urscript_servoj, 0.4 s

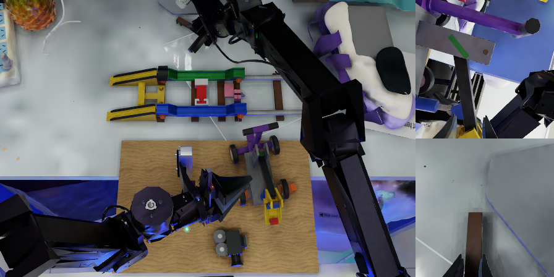R joints 21 155 137 -25 -25 -23, 607 0 23, 45 61 -65, 81 -59 1, 11. L joints -60 102 28 66 6 -101, 212 -81 109, 41 -90 -13, 27 -2 96, 19. Camera -5 -2 855, 37 -2 -93, -4 -100 1
servoj([0.3619, 2.6999, 2.3828, -0.4346, -0.4323, -0.3979]) # right
rq_move(224) # right
servoj([-1.0410, 1.7767, 0.4936, 1.1463, 0.1076, -1.7605]) # left
rq_move(200) # left

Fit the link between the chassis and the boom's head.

servoj([0.3581, 2.6686, 2.4172, -0.4870, -0.4431, -0.3926]) # right
rq_move(255) # right
servoj([-1.0621, 1.7475, 0.4999, 1.0721, 0.0797, -1.4357]) # left
rq_move(214) # left
